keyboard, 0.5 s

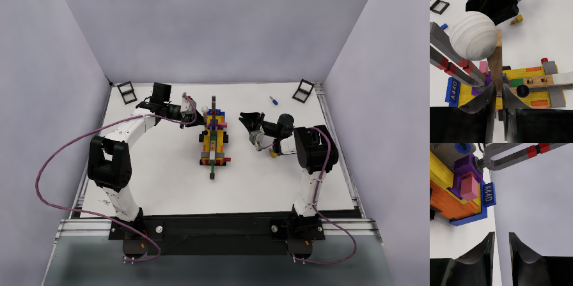R 110 826 620, -96 -2 29, 12 -94 32, 19. L -51 762 555, 97 26 -1, -6 19 -98, 10. Camera 961, -1 86 51, 100 1 0

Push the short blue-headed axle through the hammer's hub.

R> d39 f13 w45 k16 e11 j4 x1 L> d20 f7 w2 x10
